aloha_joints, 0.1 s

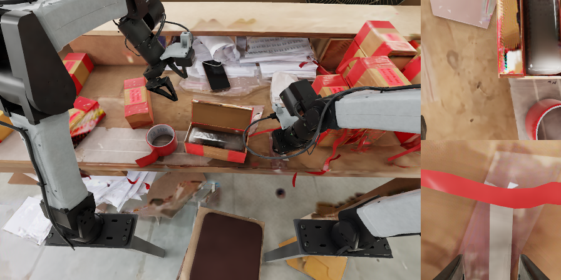R joints 25 83 40 -31 1 6, 249 -200 28, 25 10 -96, 31 -95 -2, 39. L joints -17 117 110 -80 30 82, 361 110 171, -10 -49 -87, -98 17 1, 97. Camera -82 1 553, 56 3 -83, 3 -100 -1
[-0.303, 2.045, 1.924, -1.390, 0.516, 1.424, 0.99, 0.429, 1.456, 0.691, -0.537, 0.016, 0.107, 0.39]

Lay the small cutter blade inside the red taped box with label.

[-0.303, 2.045, 1.924, -1.390, 0.516, 1.424, 1.00, 0.417, 1.497, 0.674, -0.486, 0.028, 0.117, 0.39]
